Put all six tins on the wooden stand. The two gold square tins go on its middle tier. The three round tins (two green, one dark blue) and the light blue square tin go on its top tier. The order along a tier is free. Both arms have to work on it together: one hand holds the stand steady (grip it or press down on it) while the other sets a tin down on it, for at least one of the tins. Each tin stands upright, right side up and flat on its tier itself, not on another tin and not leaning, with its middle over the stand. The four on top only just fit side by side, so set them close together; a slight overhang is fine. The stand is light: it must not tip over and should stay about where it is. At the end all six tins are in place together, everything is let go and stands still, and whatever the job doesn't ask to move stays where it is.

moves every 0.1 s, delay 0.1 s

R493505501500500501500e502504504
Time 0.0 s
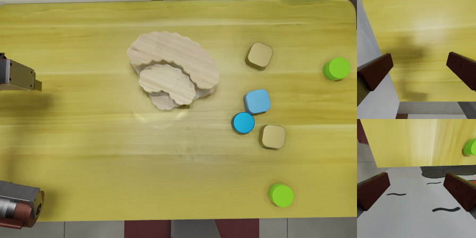C588 R621647236502600502501498600084e600493226 L407660276498600499600502499084e400637217

R475519504499499505500e507513513 L497498501
R451534507499499510500e515527524 L497498501
R428543509499501514500e520537531 L498499500
R412543509499503518500e522545532
R406535510500505520500e523548530
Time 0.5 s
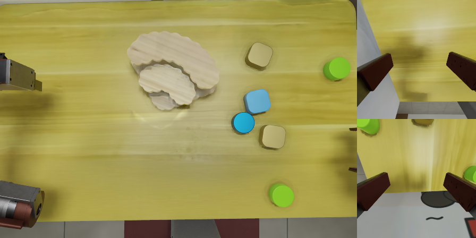C588 R596662240485599501504499600084e606504235 L407660276498600499600502499084e400637217

R412524511501507520500e520545524
R428513510500507517500e516537517
R455505507500503510500e508523509
R485502502500501503500e502508503
R497500501
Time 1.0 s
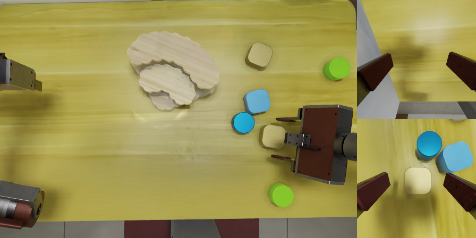C588 R561671246458591505515501599084e615523245 L407660276498600499600502499084e400637217

hold
hold
hold
R500506500501500500491
R501512500500500500491
R501513499
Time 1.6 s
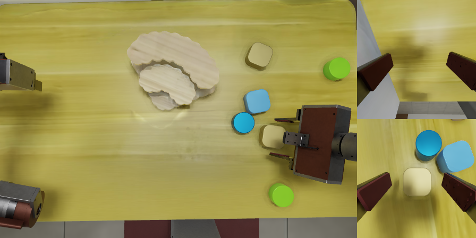C588 R560673246458591506515501599077e616525246 L407660276498600499600502499084e400637217

R500513499
R501514500
R501509500
R500509500
R500513500
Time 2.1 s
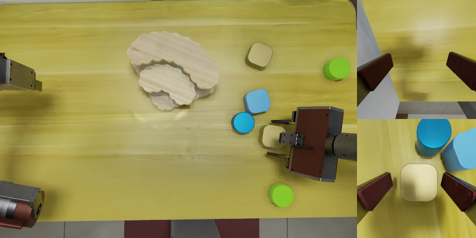C588 R560679246458591505515501599076e616532248 L407660276498600499600502499084e400637217

R500511499
R500508500
R500508500
R500505500501499500468
R500501500501499500468
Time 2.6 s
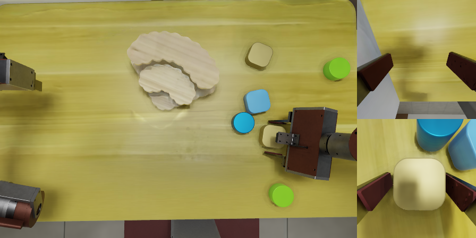C588 R561684246458591505515501599067e617536249 L407660276498600499600502499084e400637217

R500500500500500500486
R500500500500500500486
R500500500500500500486
R499477500
R500455500
R500470502
R500492502
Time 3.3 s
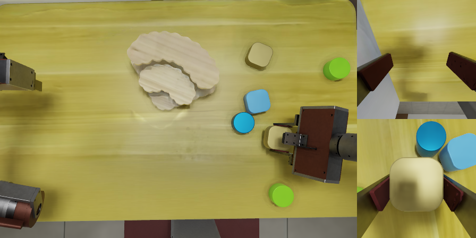C588 R561675246458591506515500599058e617528247 L407660276498600499600502499084e400637217

hold
hold
L503501503501502499500e500500500
L511502510502508497500e500499501
L523503517504516495500e500498502
L535504522507523492500e500499502
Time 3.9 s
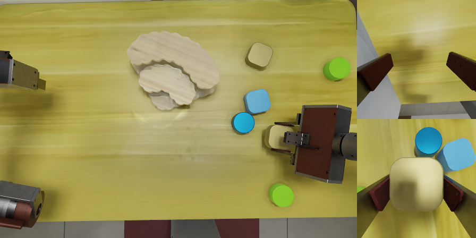C588 R561673246458591506515500599058e617525246 L411661279501600501599499489084e400637217

L545504526509528490500e499499502
L552503527510531489500e499498503
L559500525512533487500e499498503
L564496521513533486500e499498503
L564493517514531486500e500498503
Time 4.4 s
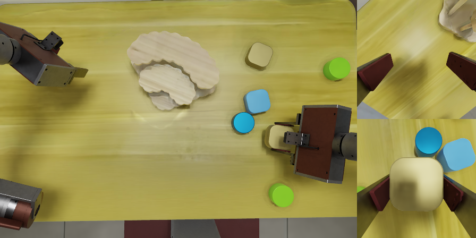C588 R561673246458591506515500599058e617525246 L439662292528595513575487435084e400636218

L563490513515528486500e500498503
L558489509514525487500e499498503
L550488505512521489500e500497504
L541488503510516490500e500498503
L530491502508512492500e500499502
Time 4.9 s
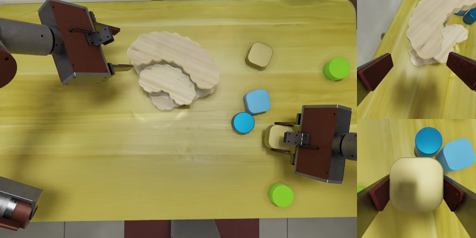C588 R561673246458591506515500599058e617525246 L470656297557581515532495406084e399635220

L517495501505506496500e500499501
L506498500e500500500
hold
hold
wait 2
L500501500500500500460
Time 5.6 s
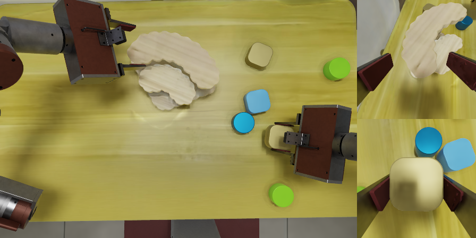C588 R561673246458591506515500599058e617525246 L477654297562577515525500403084e399635220

L500502500500500500460
L499502500500500500460
L499502501500500500460
L500502501500500500466
L500502500500500500484
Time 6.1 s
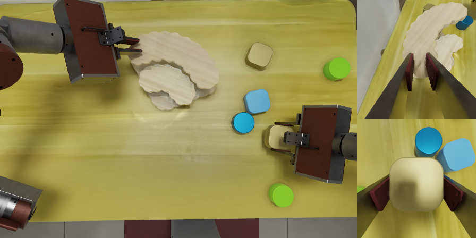C588 R561673246458591506515500599058e617525246 L477654297563576516524500403008e399635220

L500503500
L500503501
L499503501
L499502500
L500502500
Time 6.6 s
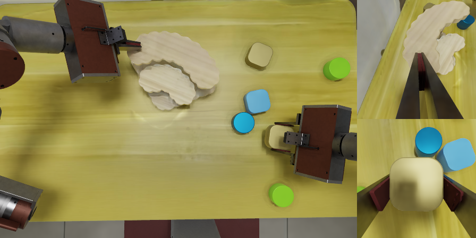C588 R561673246458591506515500599058e617525246 L477655298563576516524500403000e399635220

L500502500
L500502500
L500502500
L500502500
L500503500
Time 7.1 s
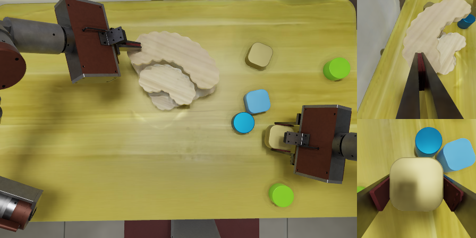C588 R561673246458591506515500599058e617525246 L477656298563576516524500403000e399635220

L499503500
L500503500
L500503500
L500502500
L500500500
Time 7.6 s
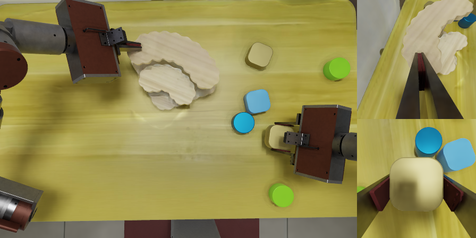C588 R561673246458591506515500599058e616525246 L477657298563576516525500403000e399635219

L500500500
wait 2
R494500502500499501490e498501500
R477497507500496504490e493503501
R456493512500491507490e488505502
R441489515499486508490e482507502
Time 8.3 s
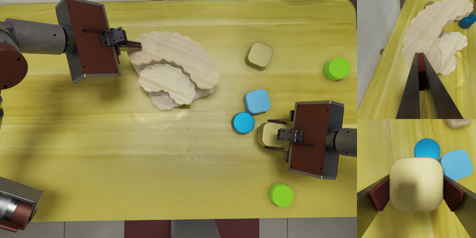C588 R554672249454589504511501599058e614526246 L477657298563576516525500403000e399635219

R432485516499484508490e477509502
R429482518500483507490e473511502
R431481517500482505490e471512501
R438480517501482501490e470513500
R447480519502484498490e470513499
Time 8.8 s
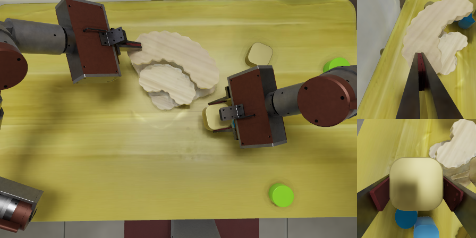C588 R518663259445583488480501598058e601532247 L477657298563576516525500403000e399635219

R457481521503486496490e470512498
R467483522503490494490e472512497
R477485521503493493490e476511496
R485488519503496493490e480508496
R490491516503498494490e485506497
